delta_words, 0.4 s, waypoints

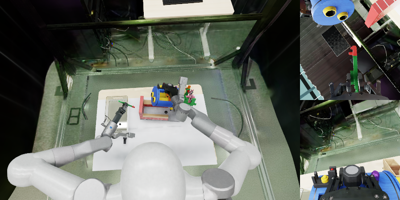R 102 984 568, -18 45 87, 95 29 5, 34. L -171 981 440, 39 14 91, -56 82 11, 14. Camera 1229, -2 90 43, 100 2 0

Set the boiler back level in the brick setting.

R left 52 up 1 near 55 tipaway 22 cw 9 tipright 13 close 34 L right 0 tipaway 0 close 14
